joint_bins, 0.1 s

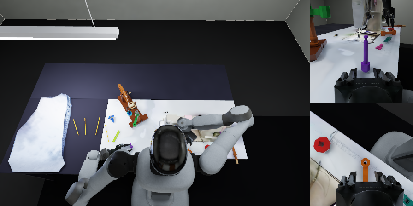R joints 23 49 -98 121 -28 45 -64, 212 -212 62, -26 -20 -95, -59 80 0, 48. L joints 110 -46 -38 -84 -29 -34 63, 222 251 10, 37 -87 -31, -92 -39 0, 43. Camera -170 42 1427, 50 1 -87, 1 -100 0

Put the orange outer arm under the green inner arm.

128 128 128 128 128 128 128 120 128 126 125 127 130 129 130 0
